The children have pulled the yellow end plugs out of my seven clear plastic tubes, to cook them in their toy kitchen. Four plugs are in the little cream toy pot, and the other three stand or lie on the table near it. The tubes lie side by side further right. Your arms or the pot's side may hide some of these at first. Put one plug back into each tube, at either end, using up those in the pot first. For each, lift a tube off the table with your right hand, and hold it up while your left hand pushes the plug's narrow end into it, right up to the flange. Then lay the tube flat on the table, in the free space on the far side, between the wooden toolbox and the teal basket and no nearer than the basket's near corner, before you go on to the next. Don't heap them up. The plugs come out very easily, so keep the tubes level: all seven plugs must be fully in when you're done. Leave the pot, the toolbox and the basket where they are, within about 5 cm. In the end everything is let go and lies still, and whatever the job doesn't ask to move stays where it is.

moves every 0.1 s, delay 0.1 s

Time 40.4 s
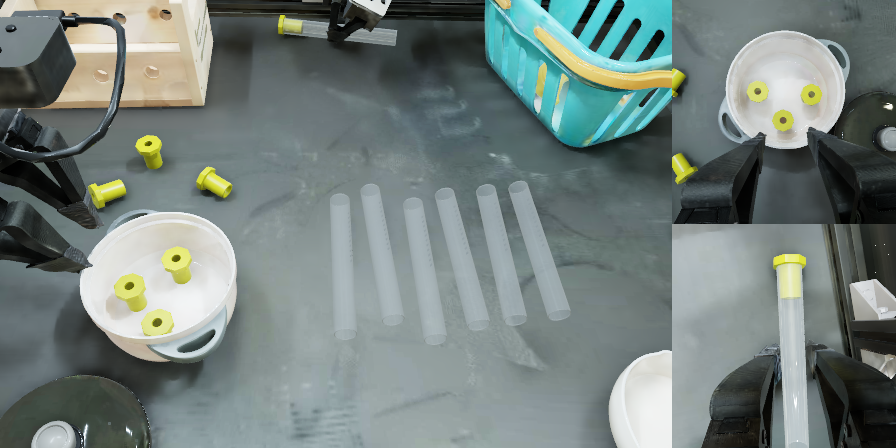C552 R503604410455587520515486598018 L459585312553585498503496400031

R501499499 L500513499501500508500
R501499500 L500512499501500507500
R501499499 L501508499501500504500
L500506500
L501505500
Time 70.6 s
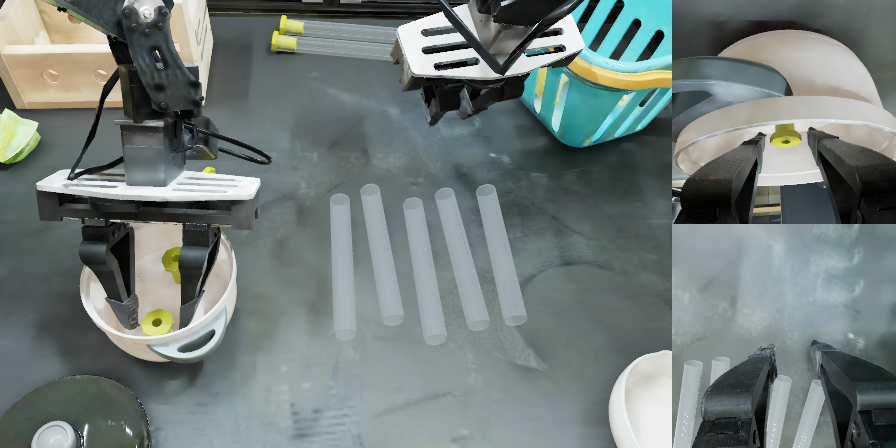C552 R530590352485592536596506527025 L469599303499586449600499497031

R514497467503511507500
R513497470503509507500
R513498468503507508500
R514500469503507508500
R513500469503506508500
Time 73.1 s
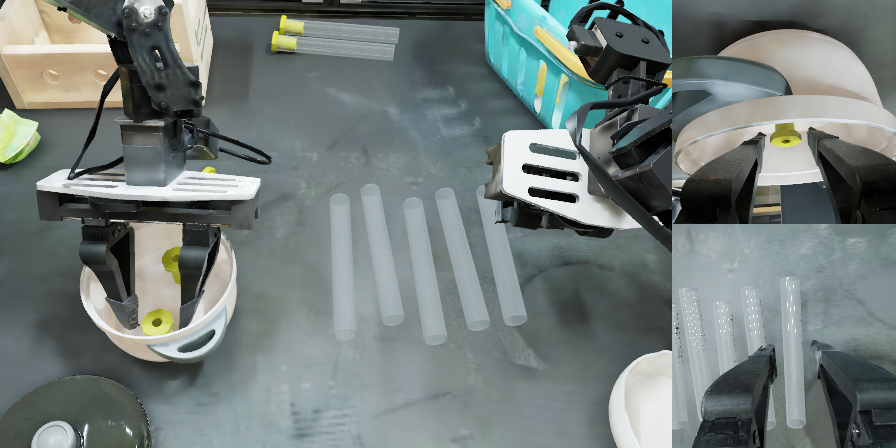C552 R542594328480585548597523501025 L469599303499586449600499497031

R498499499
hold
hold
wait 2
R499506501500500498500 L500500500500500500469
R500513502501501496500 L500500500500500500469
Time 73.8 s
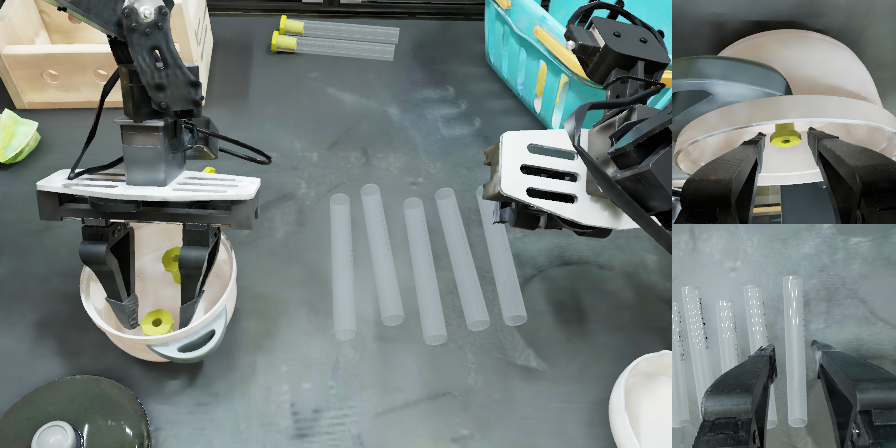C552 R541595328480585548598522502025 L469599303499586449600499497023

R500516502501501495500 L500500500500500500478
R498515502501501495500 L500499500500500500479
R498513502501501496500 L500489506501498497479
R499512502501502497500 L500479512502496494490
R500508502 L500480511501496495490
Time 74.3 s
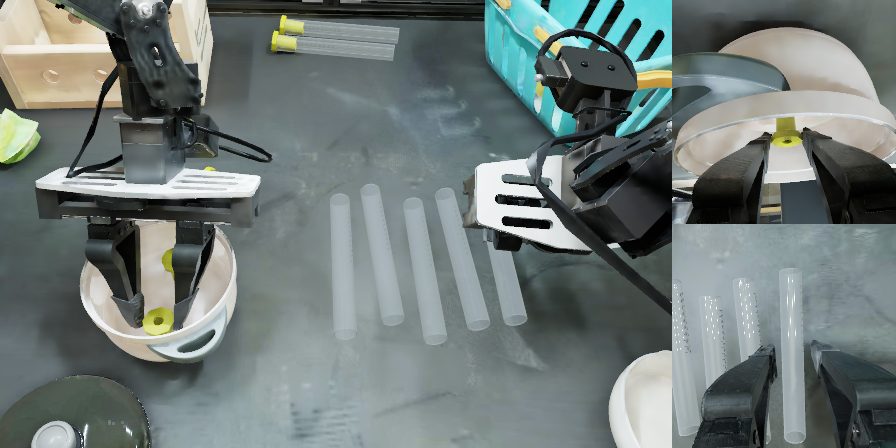C552 R541601328486586550599514502025 L470596304502587450600496497022

R500506502500501498500 L498480510501496495490
R499504501 L497480507501497494490
R500504502 L496479506501497494490
R500503502 L497486505501498496490
R501502502 L497489504501498497490
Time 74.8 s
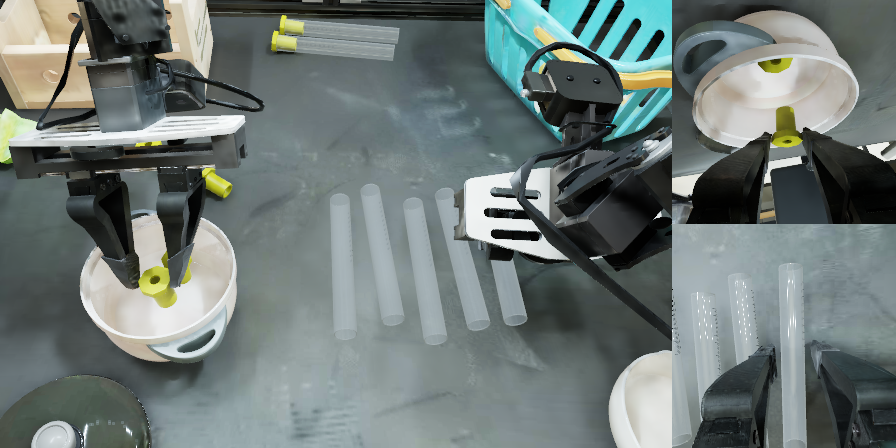C552 R540603328488586550599513503025 L471588307511587452599487500022

R501502502500502500500 L496490503501498497490
R501502502 L496490503501498497490
R500501502 L497491503500498498490
R500500502 L497491504500498498490
R501501502 L497492503500498498490
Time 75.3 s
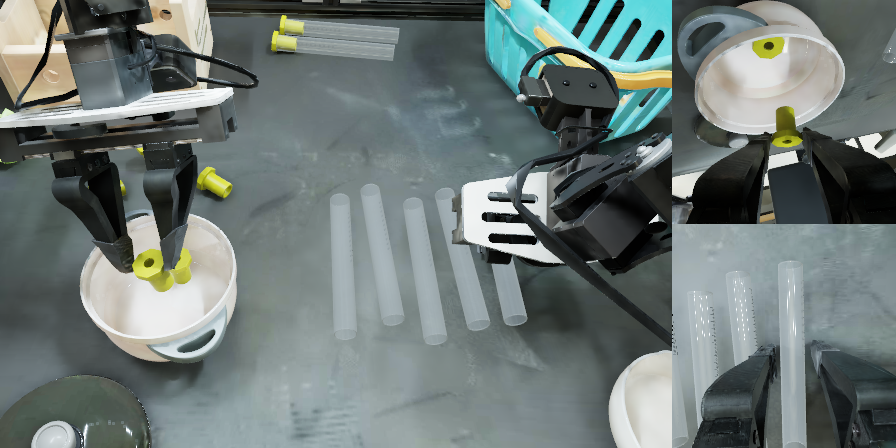C552 R540604328488586550599512503025 L471584307516587453598483500022

R501501502500502500500 L497491503501498497490
R501501502 L497494502
R501501502 L497497502
L496500502
L497500502
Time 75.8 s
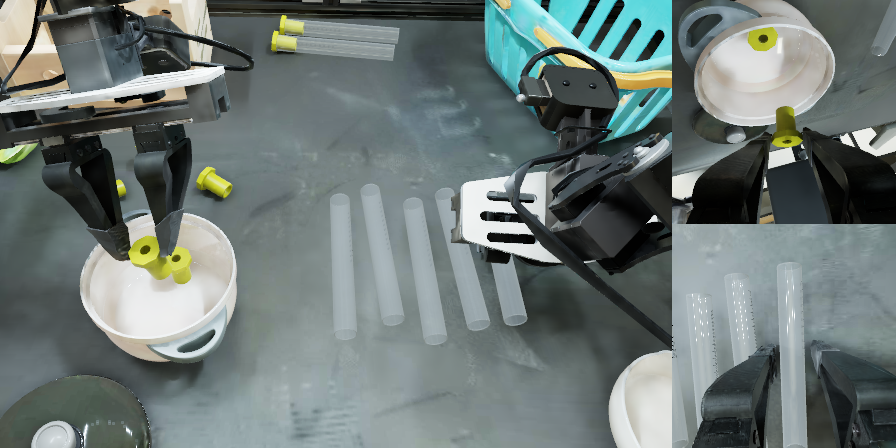C552 R541604328489586550599512501025 L471581307518587454598480501022

L497501502
L498501502
L498501501
hold
hold
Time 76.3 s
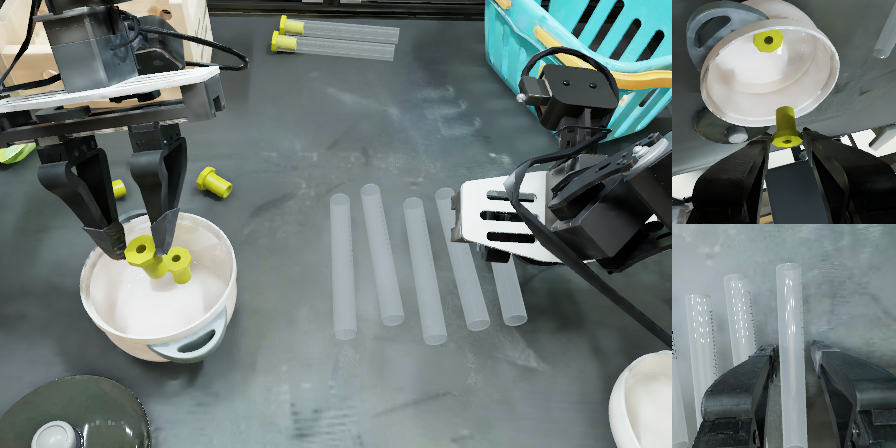C552 R541604328489586550599512501025 L470581308518587454598480502022

hold
hold
R500499500500500500476 L504496504499502496490
R500499500500500500476 L508493508498504491490
R500500500500500499483 L511491511498505488490
R500500500500500499483 L513490511498505487490
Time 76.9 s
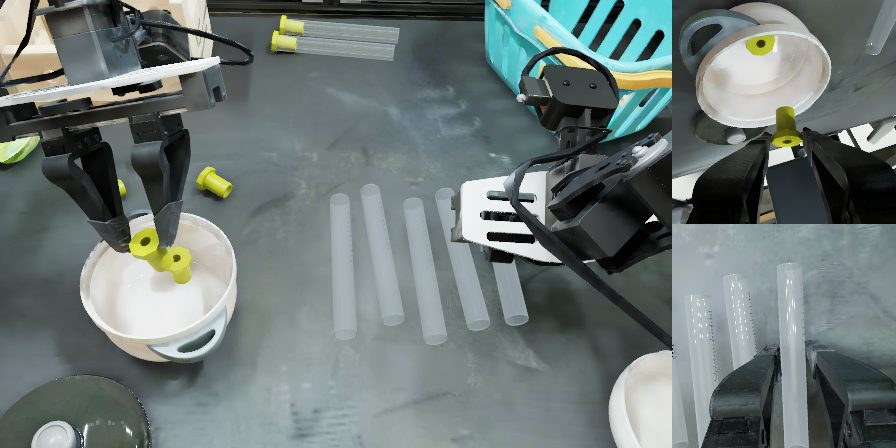C552 R541604328489586550599512501018 L471580310523584451596473499022

R499485501499498504483 L512490509499504487490
R498470501498496509490 L511491508500504489490
R498460501498495512490 L510492507500503490490
R497463502499488508490 L510492508500504489490
R496469503501482504490 L512490510501504487490
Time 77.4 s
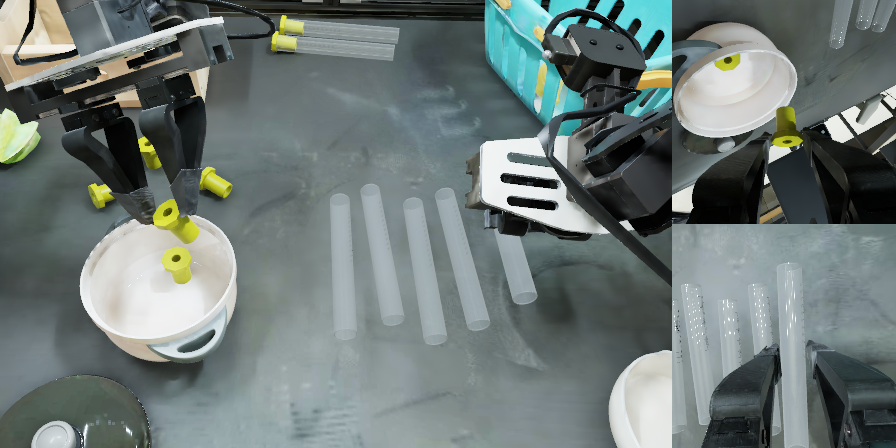C552 R539593328477585548597522507018 L475577313534579449590457493022

R495476504502479501490 L512490511501505486490
R495481505503478499490 L513489511502505486490
R494483504503478498490 L512490511502504486490
R494484504503478498490 L513489511503504486490
R494485503502478498490 L513489511503504486490
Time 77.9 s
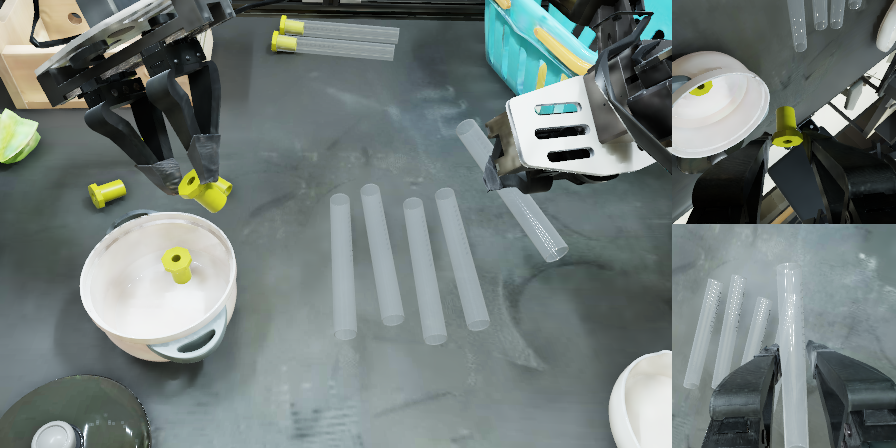C552 R536584330464584541590519540018 L480573318545572448579440486022

R493485503502479498490 L513489510503504486490
R492484503502479499490 L514489510504504485490
R490482502502479499490 L514489511504504486490
R488481502502479500490 L513489511505504486490
R488481502502479500490 L513489511505504486490
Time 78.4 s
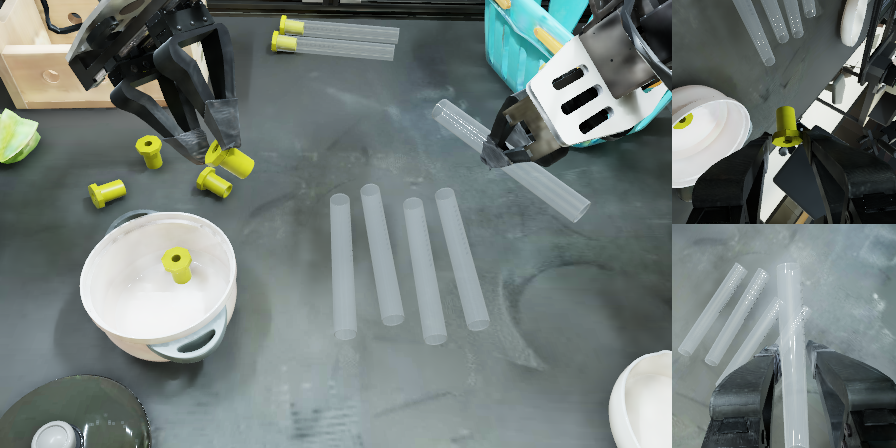C552 R534578332457585531571511569019 L484569322556565448564427478022

R488480502502479500490 L514490512506503486490
R488479502502479500490 L514490512506503487490
R487479502501479500490 L514490512506503487490
R487478502501480501490 L515490512506503487490
R488479502501480500490 L516489512507503486490
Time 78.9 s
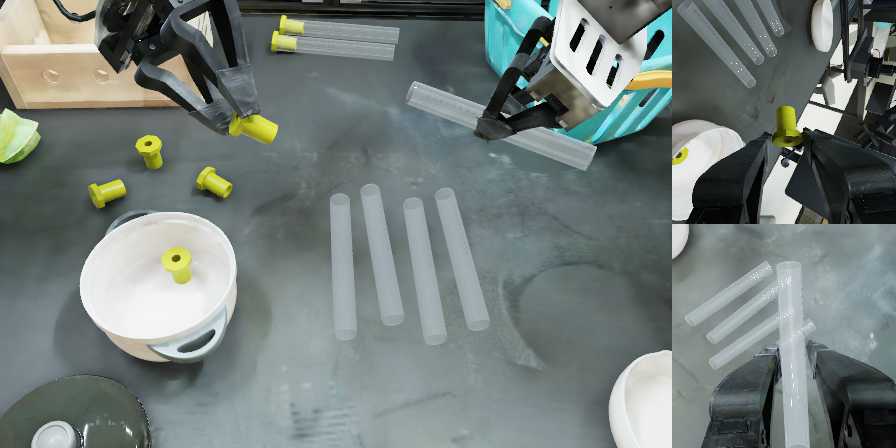C552 R530572334452586518543505590019 L488566326565558451548418468022

R488478502502480500490 L516489513508503486490
R488479501501480500490 L517489513508503487490
R488481502501480500490 L517489513508502487490
R488481502501480500490 L517489512508502487490
R489482502501481500490 L517489512508502488490
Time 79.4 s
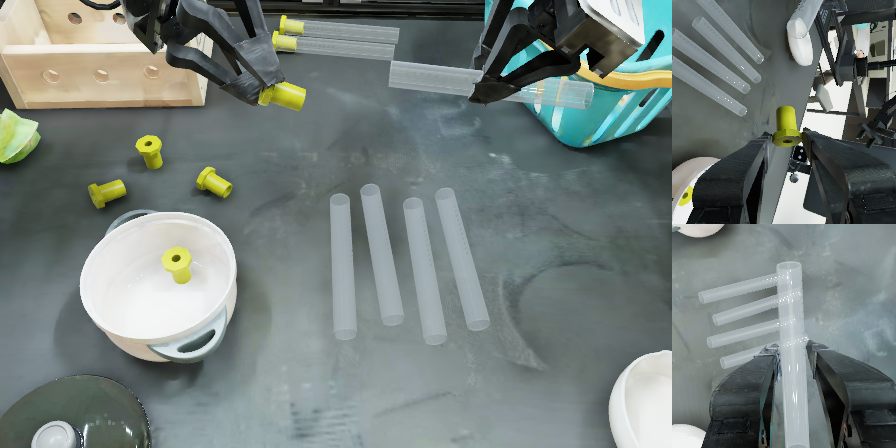C552 R527564335451587505510500599019 L493562331573550454531415457022

R491487501500487500490 L514491509505501491490
R493492500499494501490 L514493507504501494490
R495495499 L514495505503501496490
R495496499 L514496504503501496490
R496496499 L514496502503501496490
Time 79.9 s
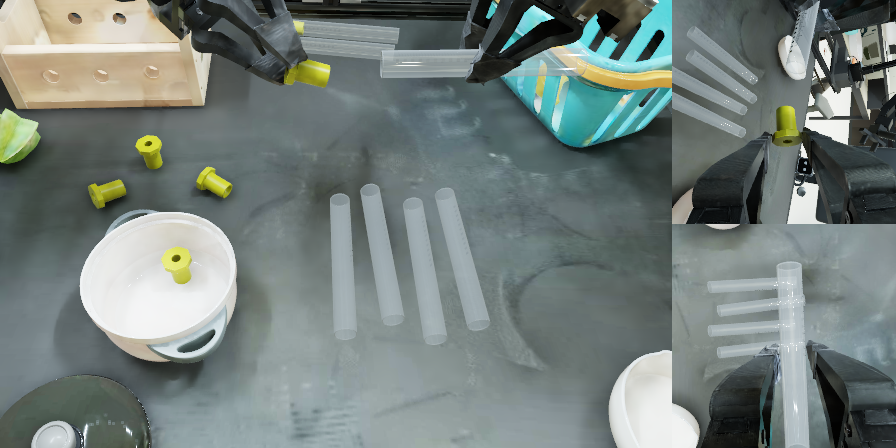C552 R526562335452588500499500600019 L497561333577547456525415453022

R495496499 L514496501502502496490
R497498499 L514495501503502496490
R498499500 L512496499502502497490
R498499500 L509496498502502498490
L507496497501502498490
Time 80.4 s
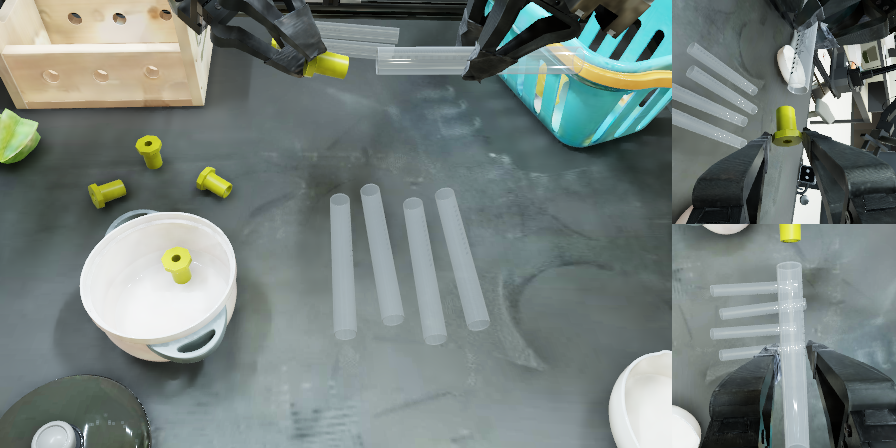C552 R525561335451587499498500600019 L500560335578545457523415452022

L506496497501502498490
L506497498
L506497498
L504497498
L503498498
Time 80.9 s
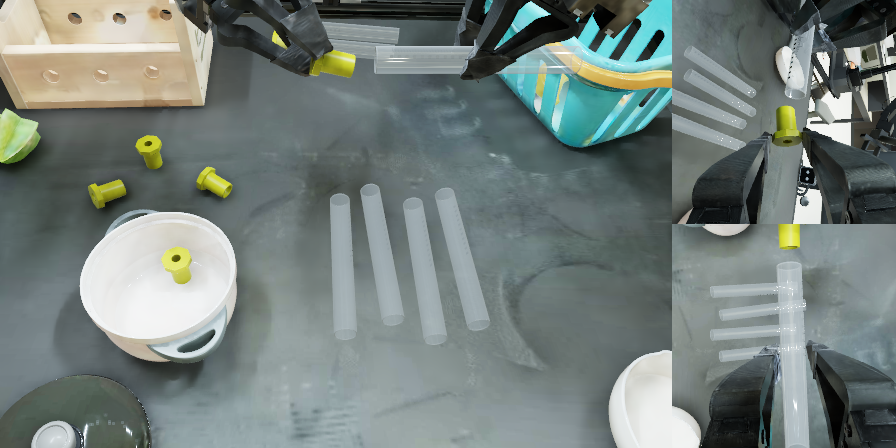C552 R525561335450587499498500600019 L501560334578545457521415451022

L502499499
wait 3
L501499500
L503498500501500499490
L505499500
L506499500
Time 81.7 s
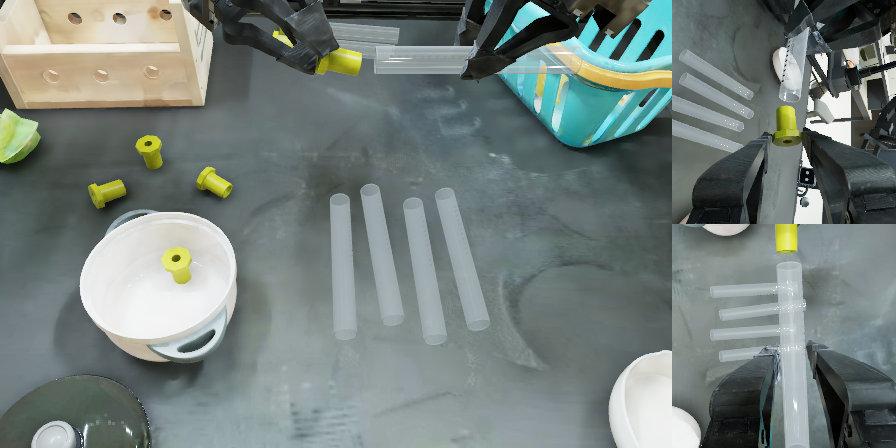C552 R525561335450587499498500600019 L502559334578544456520416450022

L506500500500501500490
L506500502
L505500501
L504499501
L502500499
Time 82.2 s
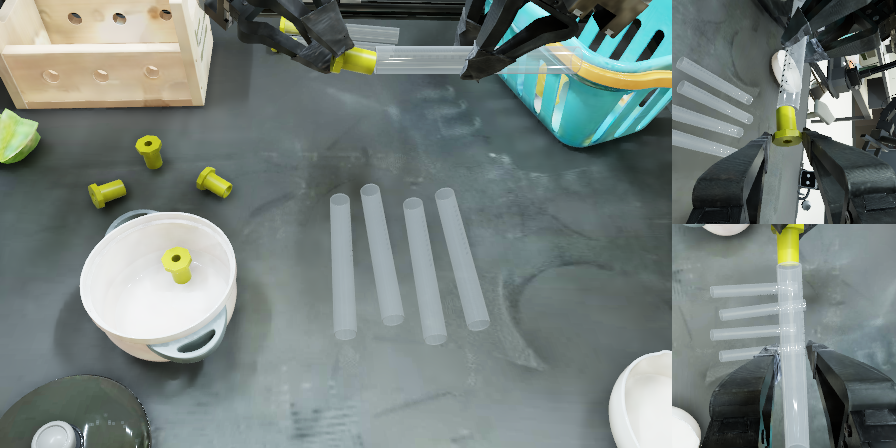C552 R525561335450587499498500600019 L504559334578544456519416450022

hold
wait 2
L500499500
L499498501500500500490
L499496500
L499496501501500499490
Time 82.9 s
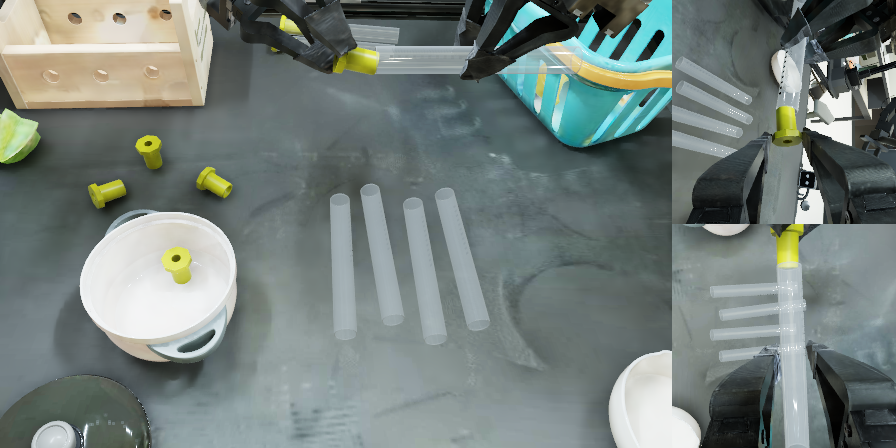C552 R525561335451587499498500600019 L505559334578544456519416450022

L500495501
L500495501
L500496501
L501495501
L501496501
L502497501
L503498501
L503499500
L503499500
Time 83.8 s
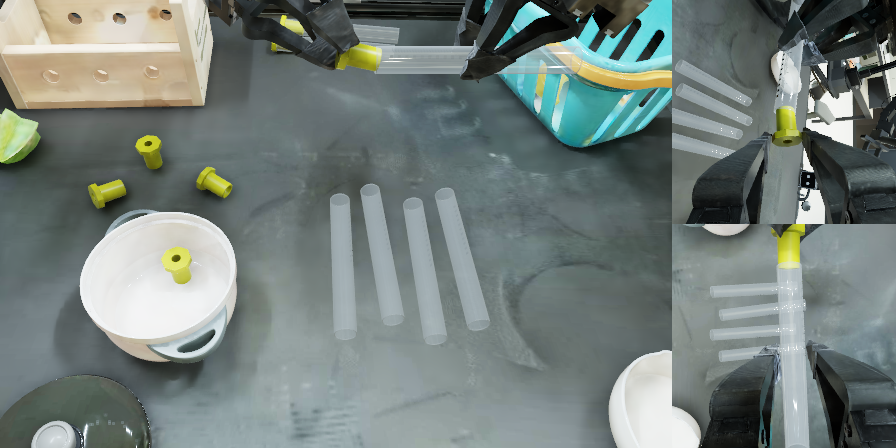C552 R525561335451587499498500600019 L505558334578544456519416449022

L503499500
L503499500
L503499500
L503499500
L502499500
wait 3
L501501500500499499490
L501502499500498498490
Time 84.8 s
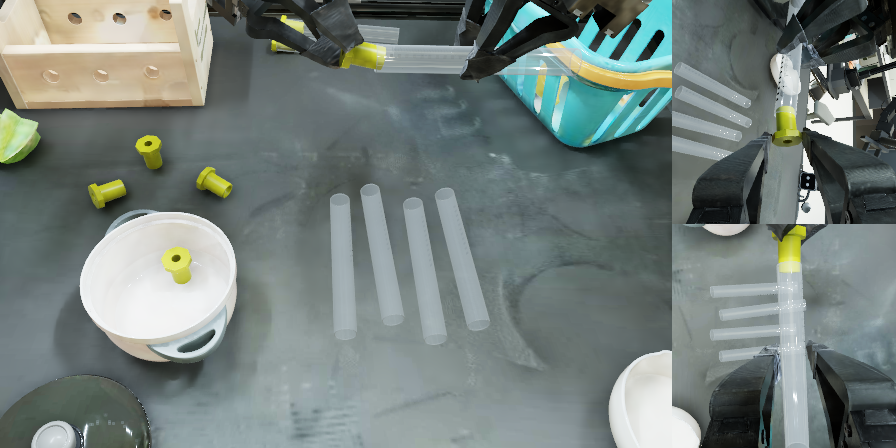C552 R525561335451587499498500600019 L506558334579544456518416449022

L502504500501499495490
L500508499501500493490
L500511499500499491490
L501511500499499491490
L501512500498500492490
